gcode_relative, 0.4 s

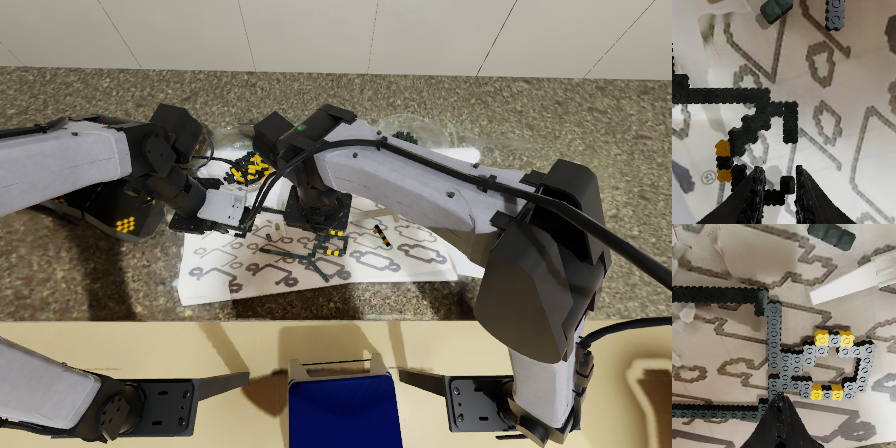R 292 10 60, 1 1 -100, -18 -98 -1, 0. L 307 197 35, -4 -27 -96, -98 20 -1, 18. Camera 72 -5 575, 40 -3 -91, -1 -100 3

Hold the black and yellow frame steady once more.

T1 G91 G1 X-0.5 Y-0.7 Z0.6
T2 G91 G1 X-0.7 Y0.3 Z-0.2 A0.3 B0.1 C0.0 S16.6
